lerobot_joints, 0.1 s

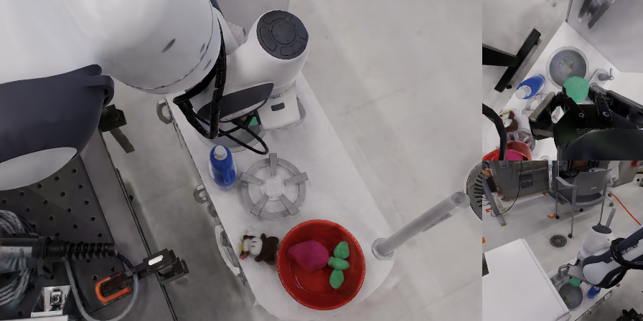R joints -3 75 13 -89 -5 162 55, 596 143 106, -2 21 -98, 76 64 12, 52. Camera 415 -243 981, 13 31 -94, 92 -38 0
{"j1.pos": -2.9, "j2.pos": 75.0, "j3.pos": 12.9, "j4.pos": -88.6, "j5.pos": -4.6, "j6.pos": 162.4, "j7.pos": 54.7, "grip.pos": 60}

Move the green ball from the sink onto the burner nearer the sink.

{"j1.pos": -7.5, "j2.pos": 64.3, "j3.pos": 12.4, "j4.pos": -101.3, "j5.pos": -5.5, "j6.pos": 164.1, "j7.pos": 51.5, "grip.pos": 14}
